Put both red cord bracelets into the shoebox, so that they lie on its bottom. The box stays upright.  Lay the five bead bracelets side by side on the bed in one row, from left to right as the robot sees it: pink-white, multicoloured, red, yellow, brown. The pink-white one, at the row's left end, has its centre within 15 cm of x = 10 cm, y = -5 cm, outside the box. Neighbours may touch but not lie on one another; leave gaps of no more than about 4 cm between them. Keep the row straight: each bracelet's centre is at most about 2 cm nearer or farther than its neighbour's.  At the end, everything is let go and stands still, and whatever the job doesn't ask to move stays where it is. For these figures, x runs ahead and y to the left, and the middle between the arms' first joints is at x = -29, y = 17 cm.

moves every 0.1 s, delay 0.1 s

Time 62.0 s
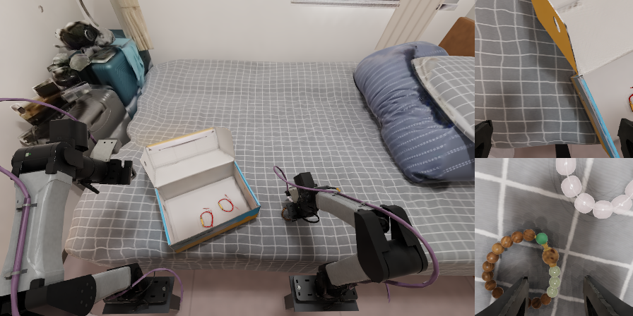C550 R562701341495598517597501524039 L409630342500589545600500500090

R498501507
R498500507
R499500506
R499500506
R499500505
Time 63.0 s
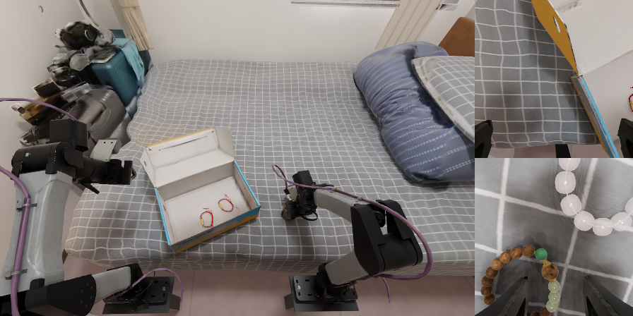C550 R562701343495598518597501524039 L409630342500589545600500500090

hold
R500499500499500500461
R500499500499499500461
R500498500499499500484
R501499497499500500493
R501485497506500501493
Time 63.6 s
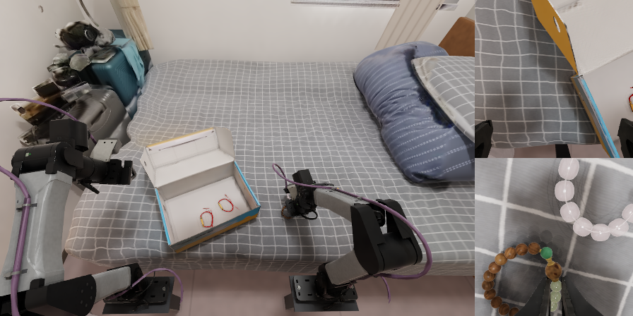C550 R562700344495598518597501524007 L409630342500589545600500500090

R501471498513500503493
R515453503520503503494
R529445508524505503494
R554462514514509499494
R571481517504510496494
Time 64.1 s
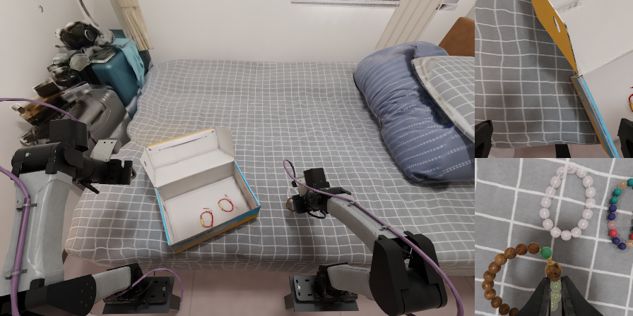C550 R570683347495590543599497517007 L409630342500589545600500500090

R578497520496506495494
R577497524495500495494
R576496526497494496494
R574495526497490496494
R574496526499487496494
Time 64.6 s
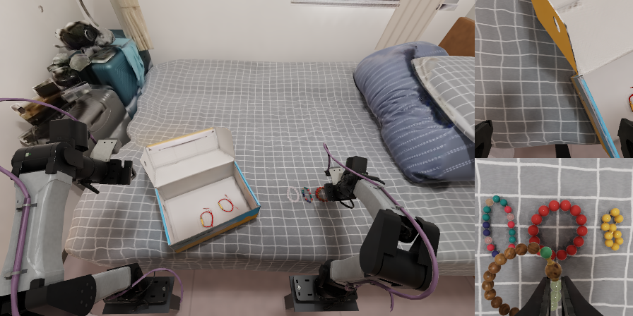C550 R606682357506593537600492505007 L409630342500589545600500500090

R573496525500485496494
R568502523500485496494
R564507521500486497494
R546521514498487500494
R531532507496488503494
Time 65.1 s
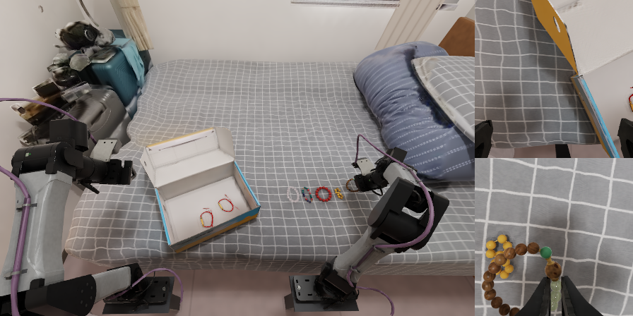C550 R637684367508593537598485516007 L409630342500589545600500500090

R511538499494491506494
R500537496493493507494
R495527495495496507494
R496519497497497506494
R497509498499498504494
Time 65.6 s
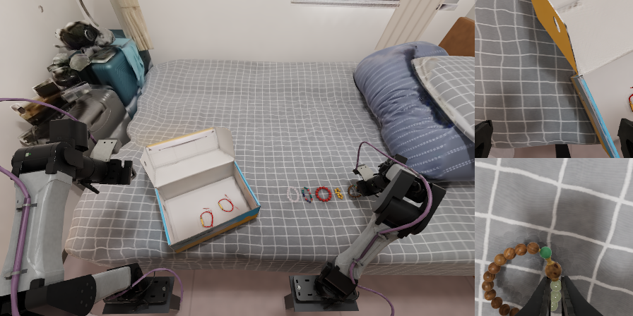C550 R639697366500596529597493524007 L409630342500589545600500500090

R498504499500499503494
R498501498500499503494
R498501498500500503494
R498501498500500503494
R498502498500500503494
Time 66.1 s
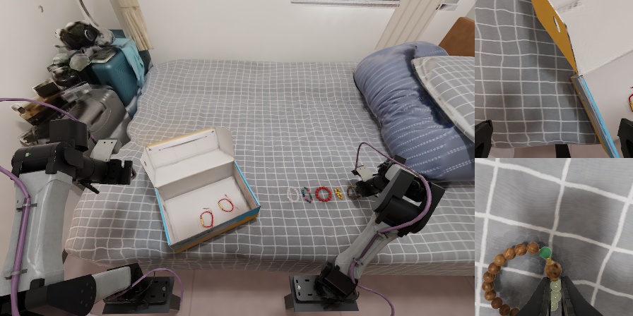C550 R639698366499596528597493524007 L409630342500589545600500500090

R498502498
R499502498
hold
hold
hold
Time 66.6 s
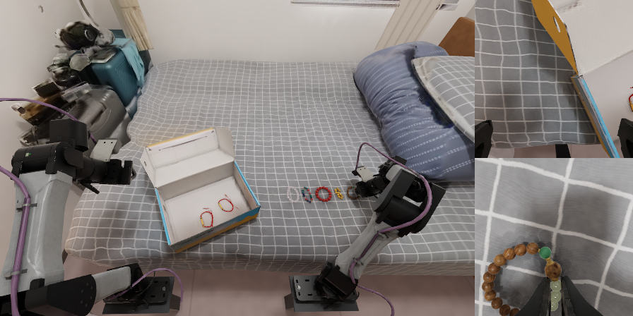C550 R639698366497596529597496524007 L409630342500589545600500500090

hold
R500499500500500500524
R500498500500500500524
R500486500503500498518
R501474501505500496500
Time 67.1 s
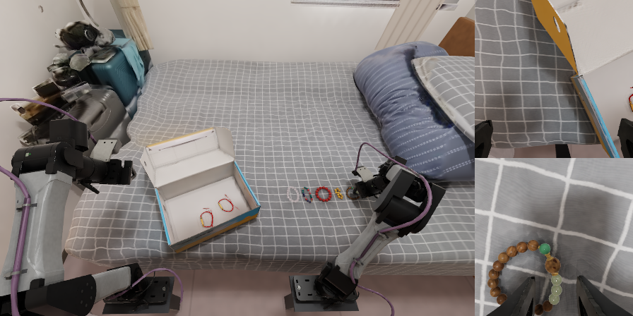C550 R639698366497596529597496524030 L409630342500589545600500500090

R497450499509502494505
R493428497512503492505
R476419488511507495513
R461424482508510499511
R446440472502513505519
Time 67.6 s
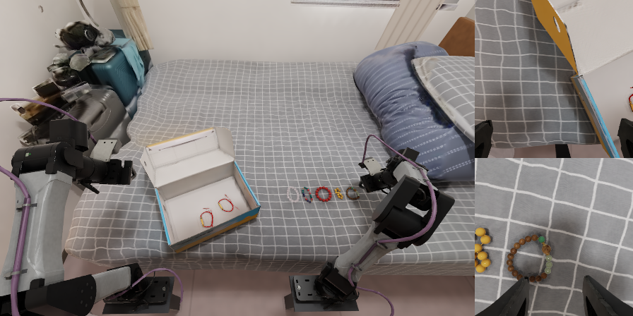C550 R636675364506591540597485519044 L409630342500589545600500500090

R436452469498514509514
R434458465497515511521
R436459462497516511514
R439459461498515509518
R441460461499513508511
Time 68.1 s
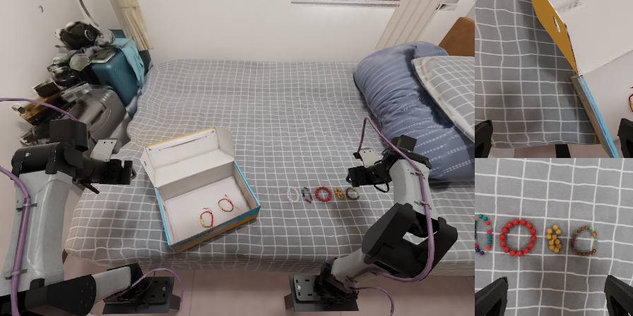C550 R611654356501591542600496507076 L409630342500589545600500500090

R449465464500510506512
R456470468501508504506
R468476475502506502505
R476480481503504500500
R489486488503504499500
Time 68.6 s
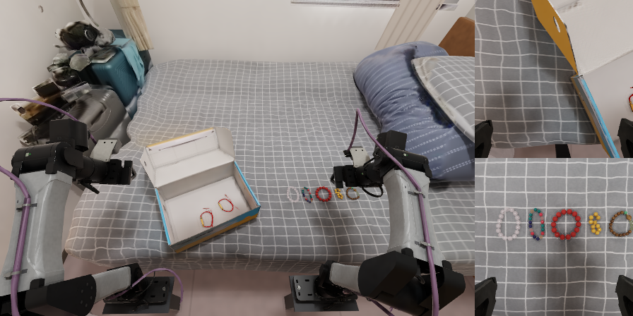C550 R593643346496590543600502503088 L409630342500589545600500500090

R496491494503503498500
R501493497503503498500
R502494499503503498500
R502494499503502497500
R501494499503502497500
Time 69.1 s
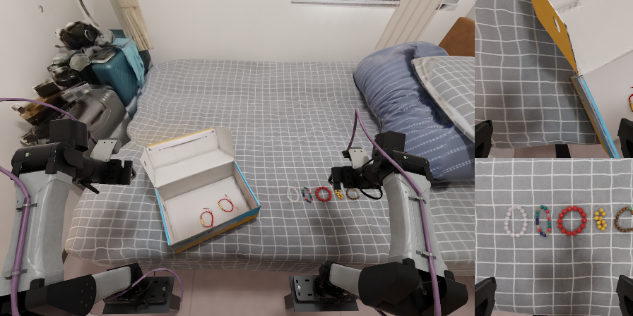C550 R591642345496590544600503502088 L409630342500589545600500500090

R501494499503502498500
R501496500502501498500
R501498501
R501500502
R501500502
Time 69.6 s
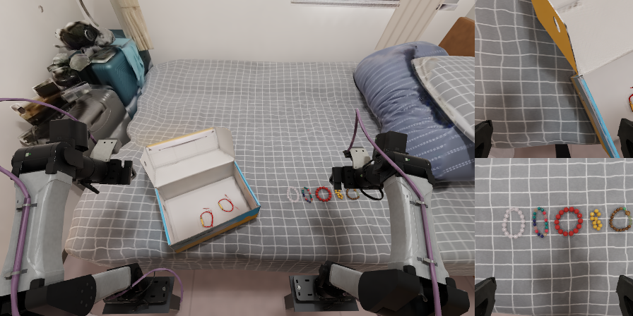C550 R592640344499589545600501500088 L409630342500589545600500500090

hold
hold
hold
hold
hold
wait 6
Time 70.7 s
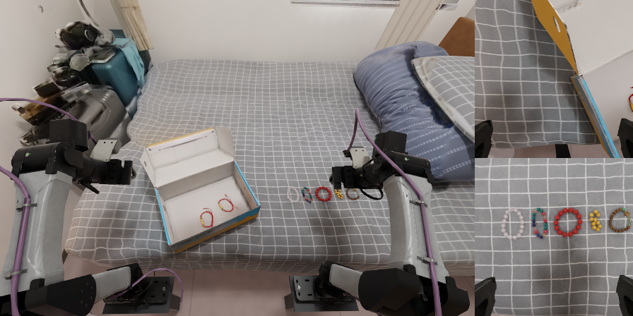C550 R592640344499589545600501500088 L409630342500589545600500500090

hold
hold
hold
hold
hold
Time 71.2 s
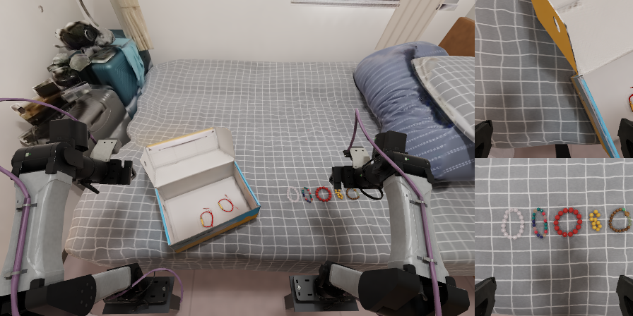C550 R592640344499589545600501500088 L409630342500589545600500500090

done
